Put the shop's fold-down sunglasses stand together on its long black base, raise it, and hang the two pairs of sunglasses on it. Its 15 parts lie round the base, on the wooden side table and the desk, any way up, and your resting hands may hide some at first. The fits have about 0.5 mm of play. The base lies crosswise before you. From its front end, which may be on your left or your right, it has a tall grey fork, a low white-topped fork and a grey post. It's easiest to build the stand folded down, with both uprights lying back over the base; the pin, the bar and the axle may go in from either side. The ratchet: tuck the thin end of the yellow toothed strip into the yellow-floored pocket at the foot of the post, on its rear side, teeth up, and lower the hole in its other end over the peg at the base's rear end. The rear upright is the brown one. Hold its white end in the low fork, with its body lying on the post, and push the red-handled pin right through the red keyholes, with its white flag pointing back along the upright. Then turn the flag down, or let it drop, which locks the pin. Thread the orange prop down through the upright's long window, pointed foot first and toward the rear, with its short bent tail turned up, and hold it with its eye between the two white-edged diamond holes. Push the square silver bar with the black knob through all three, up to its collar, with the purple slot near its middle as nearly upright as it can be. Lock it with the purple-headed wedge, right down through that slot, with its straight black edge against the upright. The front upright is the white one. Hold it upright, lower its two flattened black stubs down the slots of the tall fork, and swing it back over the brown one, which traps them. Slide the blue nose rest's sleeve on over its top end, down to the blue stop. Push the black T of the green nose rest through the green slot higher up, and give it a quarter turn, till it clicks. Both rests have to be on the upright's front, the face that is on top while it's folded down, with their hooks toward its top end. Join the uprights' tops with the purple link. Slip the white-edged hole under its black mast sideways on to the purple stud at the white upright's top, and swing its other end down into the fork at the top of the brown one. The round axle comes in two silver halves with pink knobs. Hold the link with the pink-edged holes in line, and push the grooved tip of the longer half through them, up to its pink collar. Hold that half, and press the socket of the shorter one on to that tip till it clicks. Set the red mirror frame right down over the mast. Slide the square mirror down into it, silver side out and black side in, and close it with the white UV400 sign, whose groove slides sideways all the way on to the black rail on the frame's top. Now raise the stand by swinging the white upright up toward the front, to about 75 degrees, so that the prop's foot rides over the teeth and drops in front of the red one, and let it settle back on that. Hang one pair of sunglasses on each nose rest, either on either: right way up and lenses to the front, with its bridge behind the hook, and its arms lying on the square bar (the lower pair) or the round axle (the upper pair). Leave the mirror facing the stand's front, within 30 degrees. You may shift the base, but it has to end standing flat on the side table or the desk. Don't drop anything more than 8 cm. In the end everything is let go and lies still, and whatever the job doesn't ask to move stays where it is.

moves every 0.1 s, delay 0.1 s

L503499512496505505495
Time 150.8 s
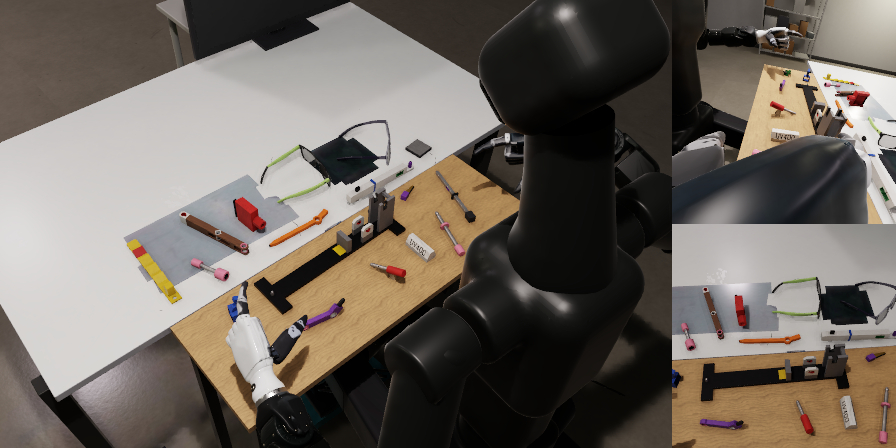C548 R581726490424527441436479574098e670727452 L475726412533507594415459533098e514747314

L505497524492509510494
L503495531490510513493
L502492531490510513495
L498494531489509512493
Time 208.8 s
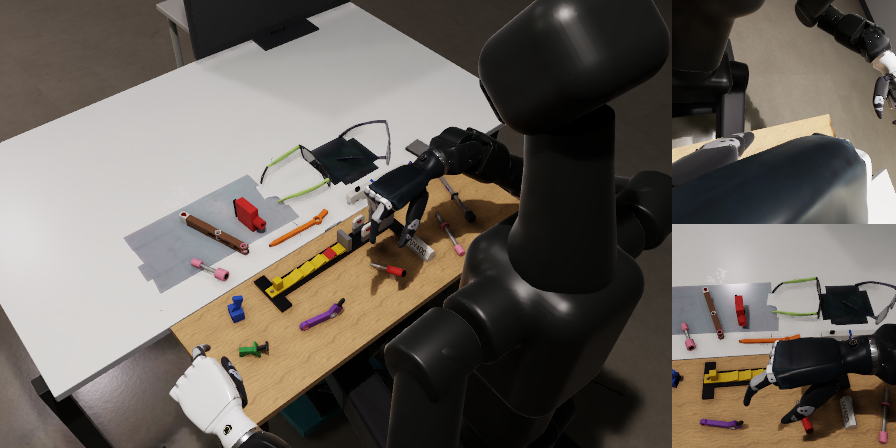C548 R521716429492570429424450460054e599724480 L454724384486548587428435524024e523745307

R496507469514485502500
R497508471514485502500
R499509473514485501500
R500511477515486501493
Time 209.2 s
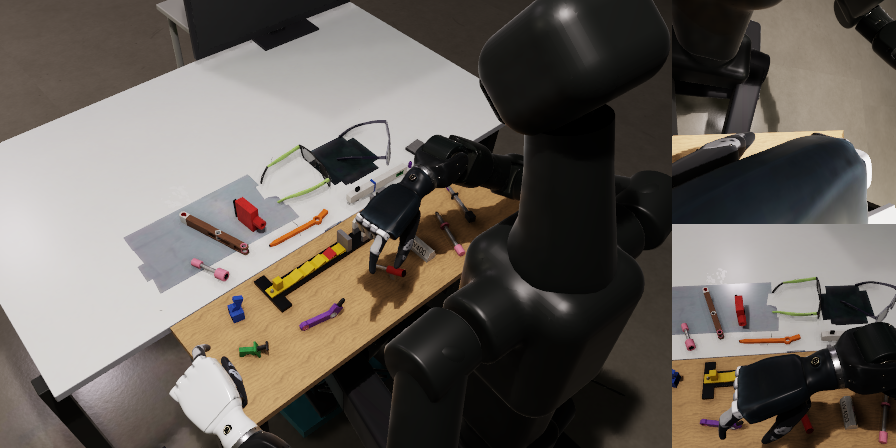C548 R521720417505584445436460434052e587719480 L454724384486548587428435524024e523745307

R501513479515486501493
R503514482515486501500e479478503
R504515484515486501500e480474505
R504516489516487501500
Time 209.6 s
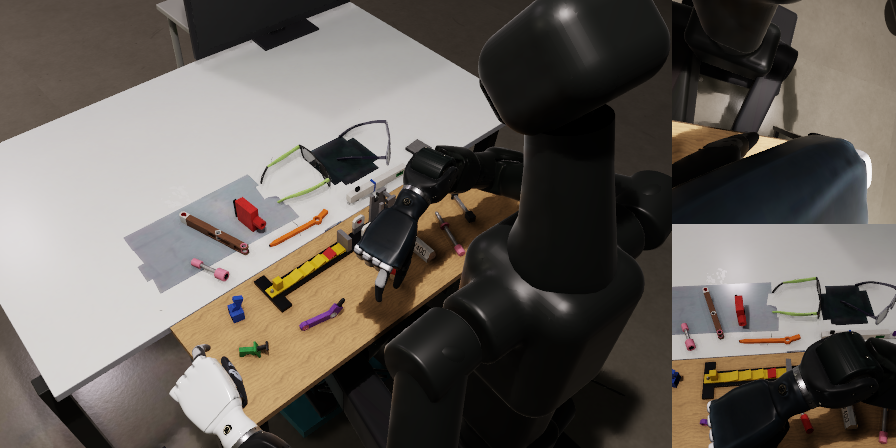C548 R522726411512592462449473418047e580714479 L454724384486548587428435524024e523745307

R504516491516487501500
R506517493516487501493
R506517496516487501493e482471502
R507517499516487500500e483466504
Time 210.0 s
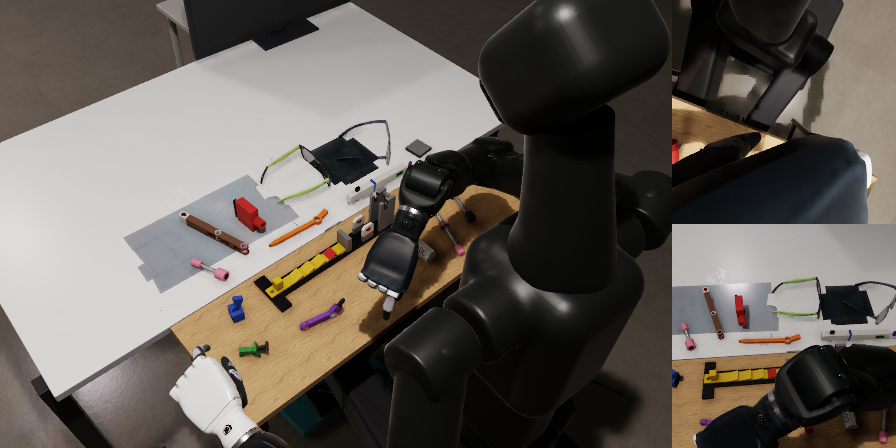C548 R525733408516597484464491407040e573707479 L454724384486548587428435524024e523745307

R506517505518487500500
R505516508517488500500
R506516508516488500500e484471498
R506516511516489500500e485466499
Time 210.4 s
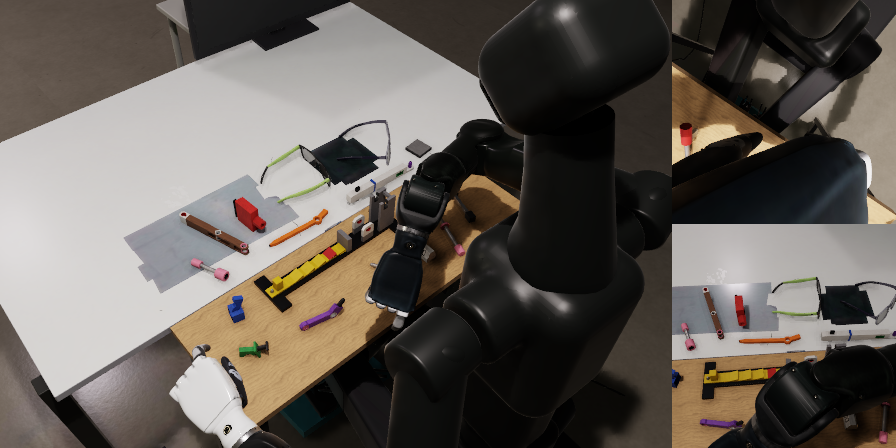C548 R528742411517598511482514403040e567696479 L454724384486548587428435524024e523745307

R505514516518489500500
R504513517518488500500
R505513516517488499500
R504512519517489499500e484466492
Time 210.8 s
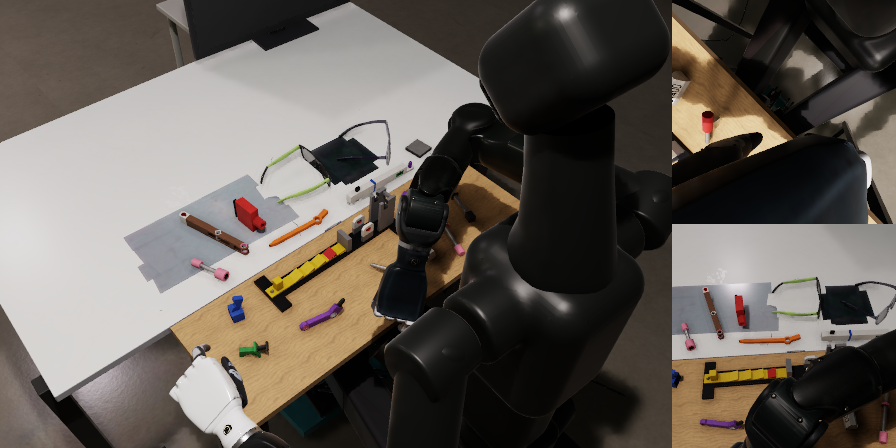C548 R530746417514593533495534406040e562687477 L454724384486548587428435524024e523745307

R503510522517489499500e483458490
R501506528519489500500
R500505529519489500500
R501504529518490499500e483458480
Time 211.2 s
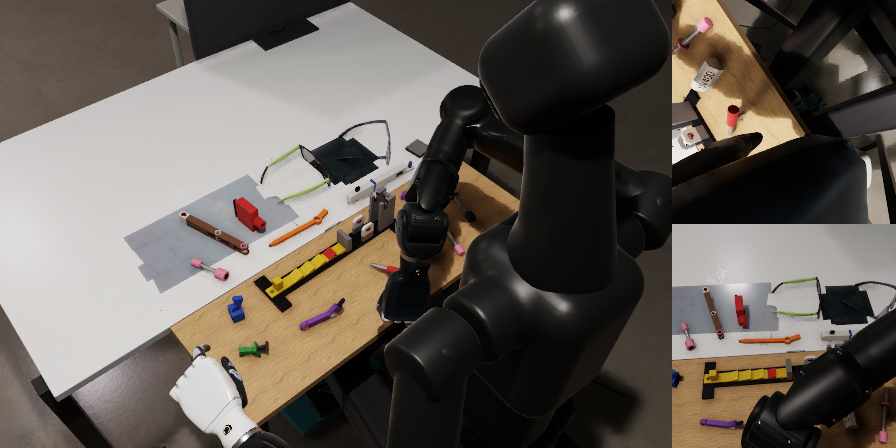C548 R532751428509581557510557418040e556673472 L454724384486548587428435524024e523745307

R499502530519490499500
R497500530518491500500
R498500525515492499500e487473478
R499500521512493498500e488476479
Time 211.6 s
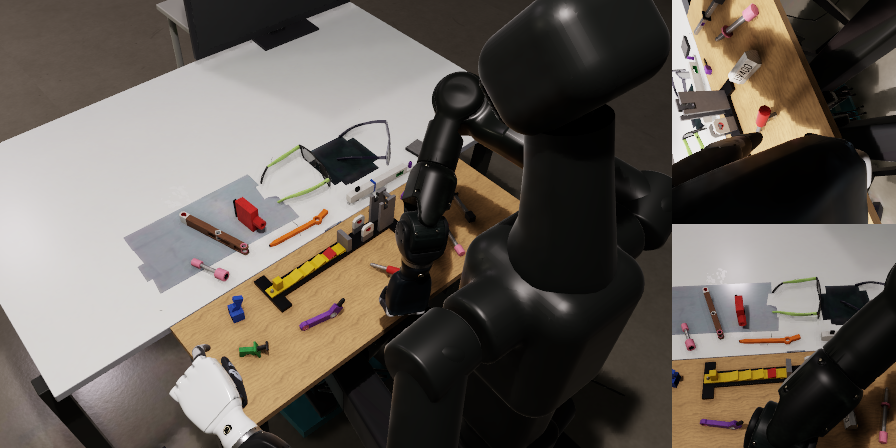C548 R533752438504569572519571432040e552664467 L454724384486548587428435524024e523745307

R497498513508495500500
R497499510506497501500
R498502509505497500500e492487484
R498503509505497500500e490485480
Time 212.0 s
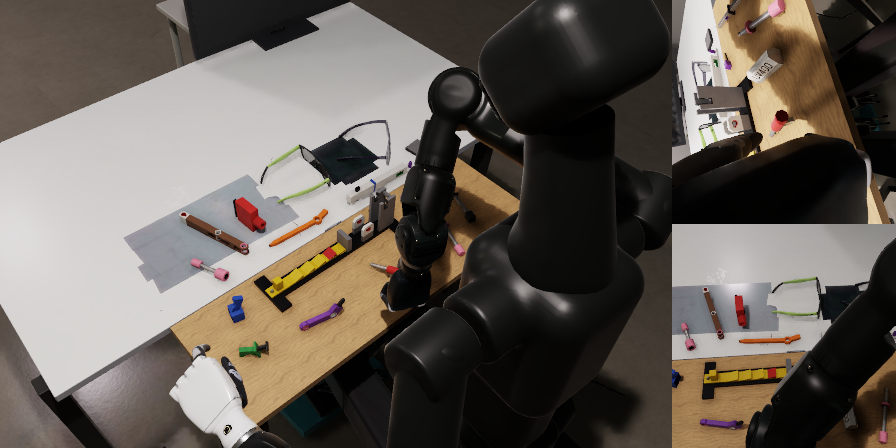C548 R533753442501563578523576439040e549659462 L454724384486548587428435524024e523745307

R497500509506497500500
R497500509506498500500
R498502508505498500500e492491482
R498502507504497500500e491489478
